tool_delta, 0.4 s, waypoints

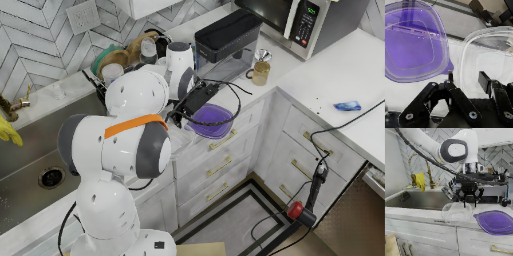R -31 954 784, 3 100 -4, -64 -1 -77, 50. Camera 1026, 0 78 62, 100 0 0

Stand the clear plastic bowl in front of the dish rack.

R498495529501495499501
